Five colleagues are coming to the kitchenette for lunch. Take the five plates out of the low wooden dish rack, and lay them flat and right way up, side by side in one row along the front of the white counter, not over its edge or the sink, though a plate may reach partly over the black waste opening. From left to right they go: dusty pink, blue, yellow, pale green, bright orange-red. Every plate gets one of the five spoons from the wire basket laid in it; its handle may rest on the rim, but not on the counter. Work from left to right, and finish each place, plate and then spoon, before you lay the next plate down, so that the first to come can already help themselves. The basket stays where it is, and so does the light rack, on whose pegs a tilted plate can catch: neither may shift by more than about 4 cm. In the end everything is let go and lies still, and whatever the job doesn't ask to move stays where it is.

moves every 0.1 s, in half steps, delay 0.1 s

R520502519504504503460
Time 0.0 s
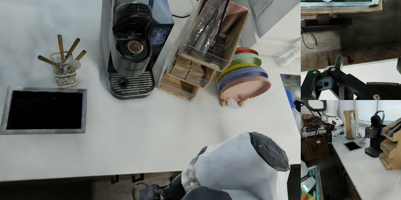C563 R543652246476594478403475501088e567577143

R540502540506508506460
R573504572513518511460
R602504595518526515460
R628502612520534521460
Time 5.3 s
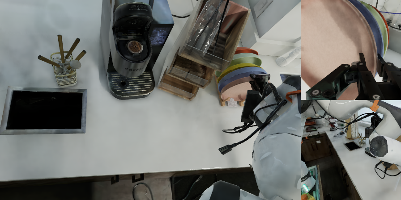C563 R649667362505550586472418549023e569587235

R495496507503498505500
R494496506
R496498505500498504477
R496498502500498504477
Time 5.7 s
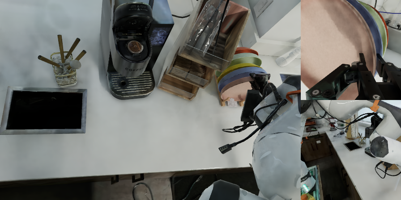C563 R649666363504549587473417548020e570587236

R498500501499498503480
R496502500499498503486
R494504501498498501487
R494506501498498501487
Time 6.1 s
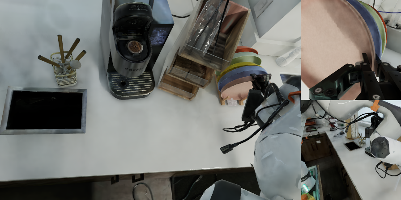C563 R650666363504549587474416548013e570587236

R492506502
R494506501
R494506501
R494506501
R496506500
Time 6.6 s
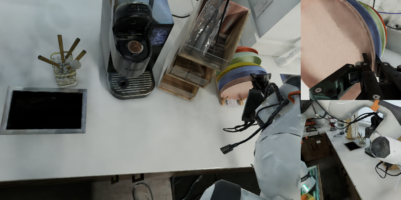C563 R649666363503549587474416548013e570587236

R496506500
R496500489513498502490
R497496479524498503490
R500486470531498503490
R502478462533498502490
R499462464525498500490
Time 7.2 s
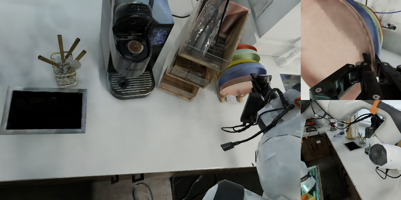C563 R650665362500539592476411538012e571587235

R495446471517500498490
R492418477511502496490
R493394479511502494490
R495386471509502495490
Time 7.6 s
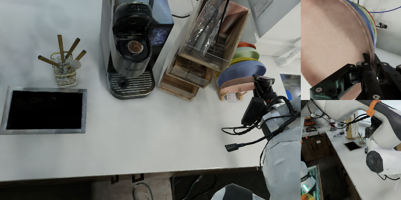C563 R650661361499534594476409533011e573585233

R498388462504504495490
R500418463503506496490
R501448465501506497490
R499474469499506498490
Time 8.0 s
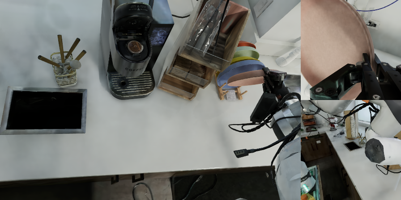C563 R649648360498531595475408529011e573581227

R500490470496506497490
R502492474498506496490
R503488476498506496490
R500484479501506497490
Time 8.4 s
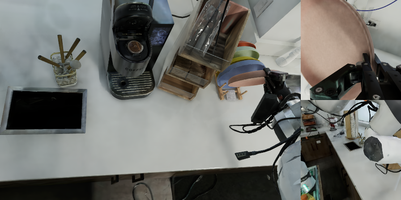C563 R649648359499532595475408531011e572580225

R499484482
R499490487
R501496493
hold
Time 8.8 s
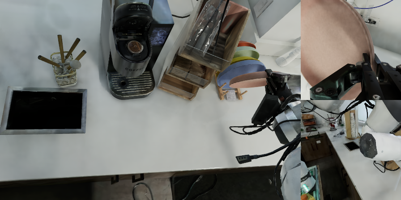C563 R649645356501532595475408531011e572578223

R504504503
R503502505
R504500507
R504500507
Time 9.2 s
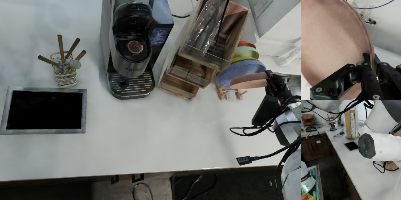C563 R649646356501532595475408531011e572578222

R504500507
R506500506
R506500506
R506500506
R504502507
R503502505
R503502505
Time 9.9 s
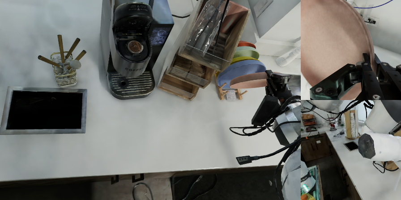C563 R649646356501531595475408531011e572578222

R503500505
R502500504
hold
hold
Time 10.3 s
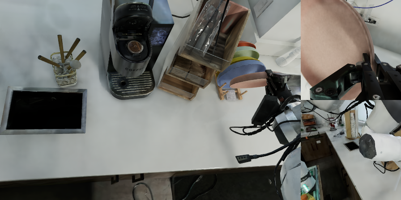C563 R649646357501531595475408531011e572578223

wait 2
R503488471
R503480443500498500490
R474474403500484484490
R438470365501470468490
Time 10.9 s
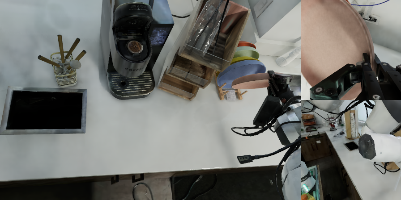C563 R652645354502532595473409531011e572577221

R383478350502454453490
R342486345504442445490
R308498354505436443490
R294508365506432440490
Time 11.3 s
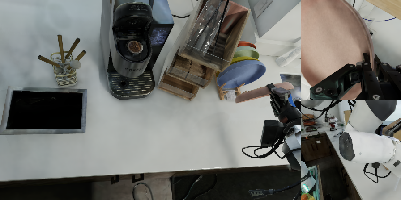C563 R640644336491534593443421524011e572571202

R285514374505430438490
R289518381505428438490
R295520384504428436490
R303522387506430435490
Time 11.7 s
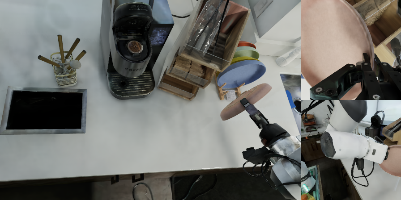C563 R616648323473539588421439502011e572568184

R311526389506430435490
R319528390506430435490
R325532393507430434490
R333532395508428436490
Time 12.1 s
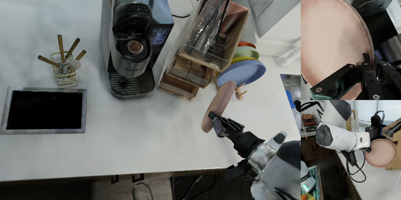C563 R588653311455549575412464470011e570569169

R338534400509428438490
R342536404511428437490
R344538410513426440490
R344540415514424442490
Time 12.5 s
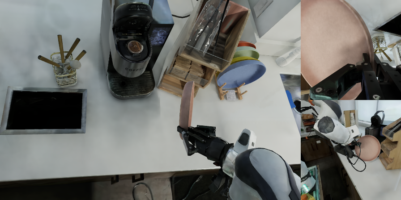C563 R562659299445561557423490437011e568571160

R346542423517424443490
R350544430519424444490
R352548438522424445490
R356550445525424445490
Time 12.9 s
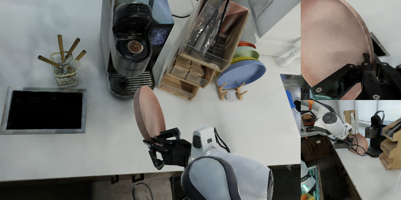C563 R536666289443573538454510412011e568571157

R358554453528424446490
R359560463530424447490
R360570474533424448490
R361576483534424450490
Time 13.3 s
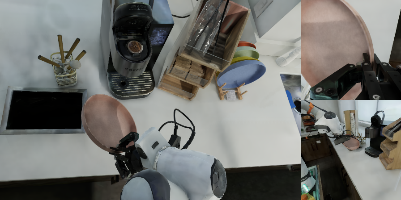C563 R512673281449582526495527404011e567570161

R360584494537424448490
R360590506540426448490
R376604515540432453490
R391616521538436457490
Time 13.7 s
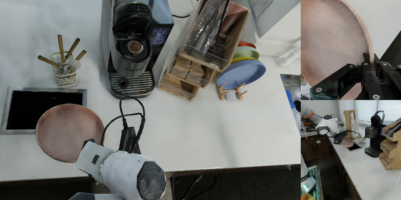C563 R491685277461589524537539416011e560567175

R428608523530452468490
R455596522522468477490
R478574523512484489490
R490556519509492495490
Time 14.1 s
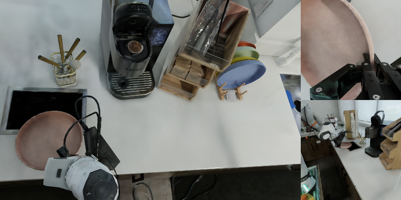C563 R481703278471592527564540434011e548569195

R493544515507496501490
R491538512507494501490
R492526507504494500490
R496522500
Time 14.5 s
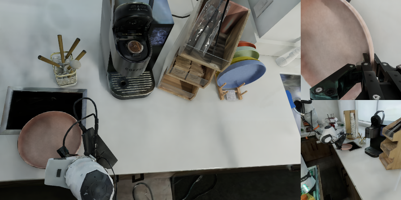C563 R480708280471591530563542435011e545570202

R498518496
R501518493
R500516491
R501516490
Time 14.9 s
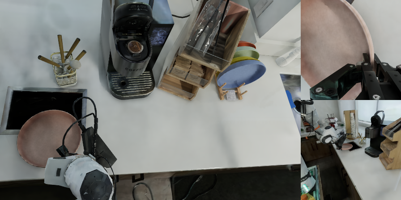C563 R480709281471591530563542435011e544571204

R501516490
R501516490
R503516489499496498517
R505514488499496498517
R504514486499496498517
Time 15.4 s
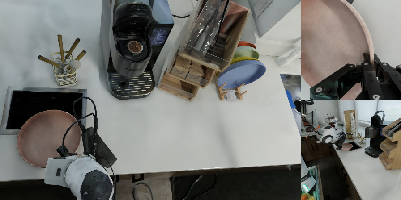C563 R480710281471591530564542435019e544571204

R502508492500498500508
R502496499
R501490502
R501488502
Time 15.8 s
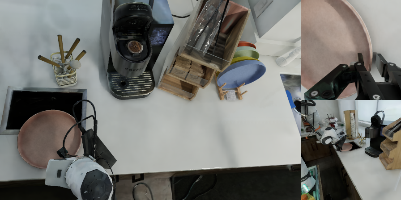C563 R480712279471592528564540435027e544572206

R501488502
R503490501
R504492500
R504494498
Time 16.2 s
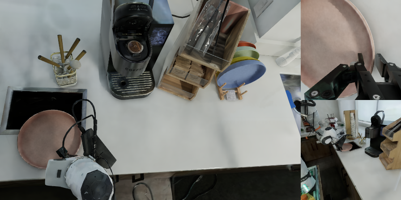C563 R480711280470591529564542436027e544572206

R505496497
R504496495
R504496495
R503498496
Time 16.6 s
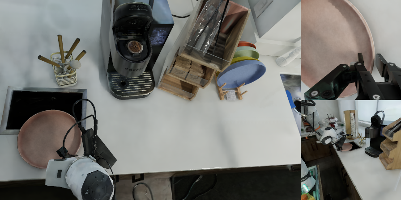C563 R480711280470591529564542436027e544572206

hold
hold
hold
hold
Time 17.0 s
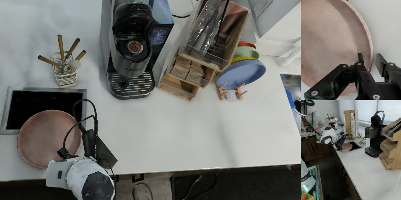C563 R481711280470591530565542436027e544571205

hold
R502486495
R506470490
R513448486
R522434481
R523414492490516503500
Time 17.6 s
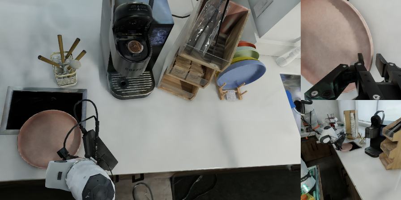C563 R481706279470590531563543435027e545570198

R521398500484532509500
R518392529475554513506
R515392556470570516506
R508400582468578517505
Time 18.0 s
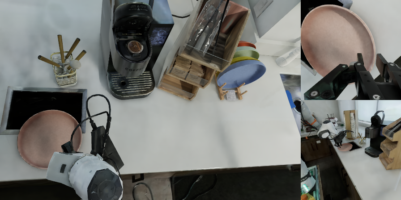C563 R483694280470591529548541422031e548568186

R504410598466582517500
R499424610465586515500
R495432617465586515500e501502581
R491440621465588515500
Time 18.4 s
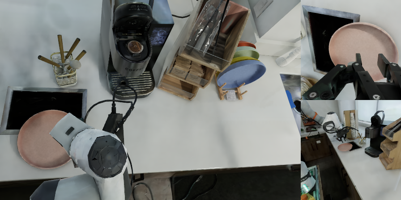C563 R485678295475593528501529404033e548568183

R488448623465588515500
R490456628466590512500
R492458632467590511500
R492462632470592512500
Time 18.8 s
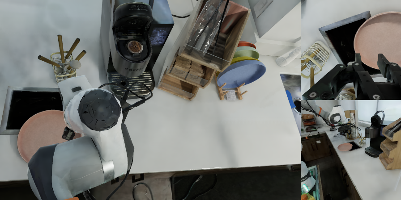C563 R484669307480595525462516409033e549568192

R492466632472592511500
R497470632474594510500
R501474632475594509500
R505480630477596508500
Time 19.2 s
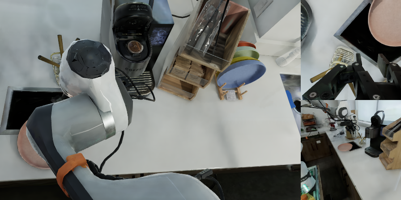C563 R483662322485596522424503435033e550571207

R504486628479596507500
R505494625481596508500
R505500622483596507500
R509508620485596506500
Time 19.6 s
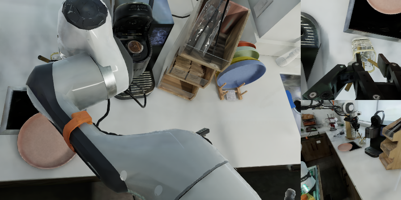C563 R482655339489597520402492484033e550578223

R511516620485596506500
R512528617488596507500
R513540616488598507500
R514562609489594506500
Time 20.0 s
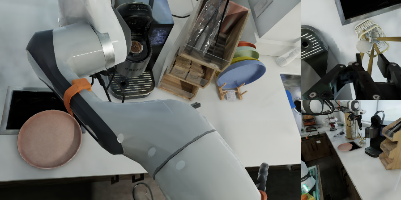C563 R482654350491598519404486525033e547585233

R513578602489590506500
R514594584493574504500
R515602569494558501500
R515582549496538497500
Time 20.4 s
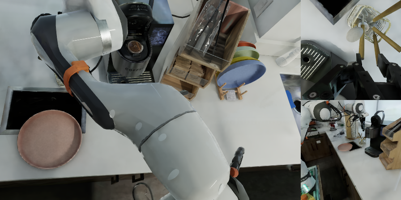C563 R481661361491598518424482562033e543594242

R517558539499522494500
R516536533501514493500
R517526527501510493500
R520526523501508493500
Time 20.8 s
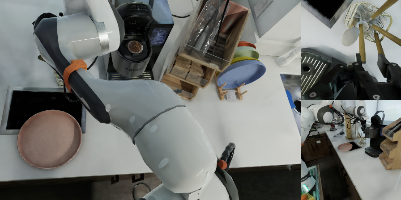C563 R480666364491598517431482570033e541599245

R522530520500506491500
R520530516500504491500
R513524511499502494500
R506512503
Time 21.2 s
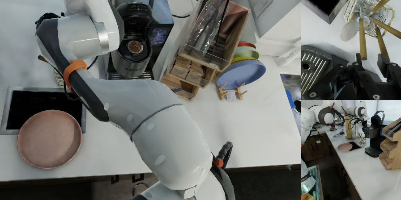C563 R482669366494598518432483571033e540601246

hold
R503494496
R503492496
R503496496
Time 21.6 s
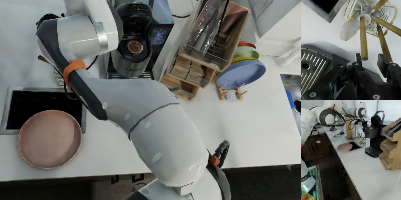C563 R483670367495598518432484572033e540602247

R502498495
R502500495
R502500495
R502500495
R502500495
R502500495
R502500495
R502500495
R502500495
R501498497
R501498497
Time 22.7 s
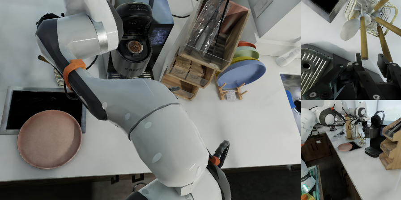C563 R483670367495598517432484572033e540602247

hold
hold
hold
hold
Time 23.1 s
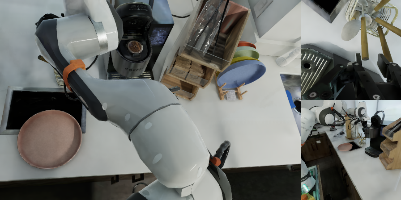C563 R483669366496598517432484572033e540602247

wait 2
R500518504
R499534507
R496548509
R494558515
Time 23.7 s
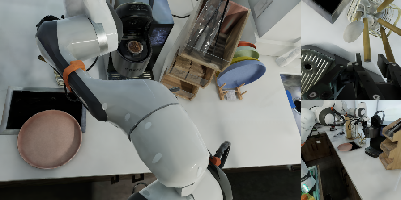C563 R483671365496599516432485572033e540602247

R492562518505502504500
R489562522505502504500
R490546519505502504500
R490528519
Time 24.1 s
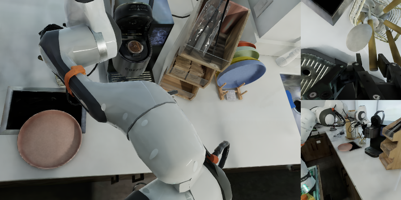C563 R483680366496599516432485571033e540603248

R489514517
R491506516
R491506516
R491506516
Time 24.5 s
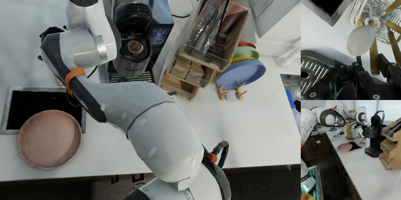C563 R483681366496599517432485571033e540603248

R492508514504502503467
R495508512501502502467
R496506509500502500470
R497502506500500500479
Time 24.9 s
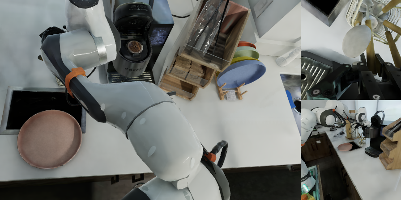C563 R483682367495598518432483572018e540604248

R497498506500500500486
R497498504500500500486
R497498504500500500486
hold
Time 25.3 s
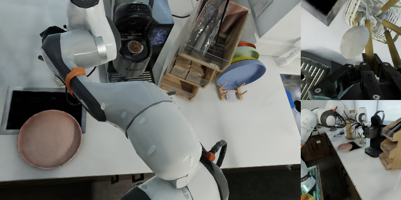C563 R482682368494598518433483572014e540604249

hold
hold
R500500496
R500500496
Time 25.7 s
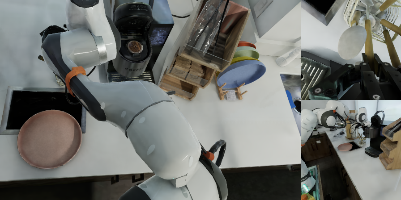C563 R482682368494598518433483572014e539605249

R500500496
R500500496
R500500496
R500500496
R500498496
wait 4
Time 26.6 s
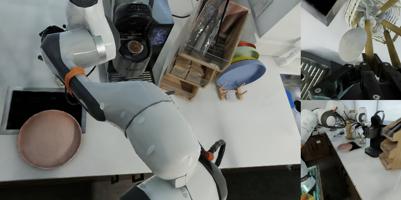C563 R482682368495598518433483572014e539605249

R502482499503500496490
R502464499505500493490
R503446501506500490490
R504436500507500487490
R509424500510502485490
R512420500511502483490
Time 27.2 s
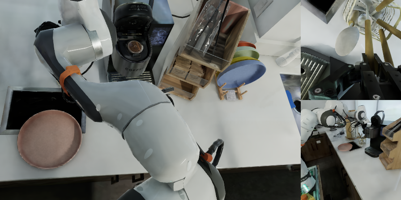C563 R481676368498598520432484571014e538604248

R513414499512502480490
R512408498512502480490
R511402499514500479490
R510396501515500478490
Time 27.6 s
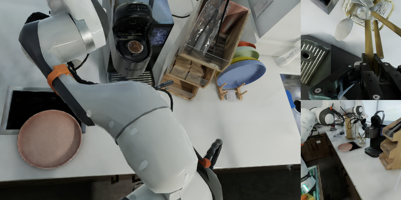C563 R481662368508596526430487570014e534602245

R514390504514500479490
R515386506513502482490
R520394496509512504490
R525406487505522527490
